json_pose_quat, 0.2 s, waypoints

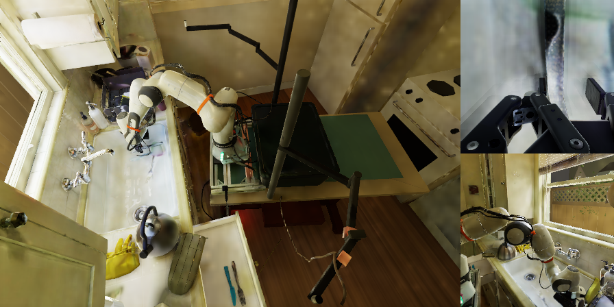R 596 -207 14, 0 -1 -100, -24 97 -1, 48. Camera -10 757 1273, -3 -58 -81, -100 4 0
{"arm": {"position": [0.596, -0.207, 0.014], "rotation": [0.001, 0.121, -0.993, 0.004], "gripper": 0.048}}

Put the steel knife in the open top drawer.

{"arm": {"position": [0.596, -0.208, 0.014], "rotation": [-0.001, 0.118, -0.993, 0.010], "gripper": 0.047}}
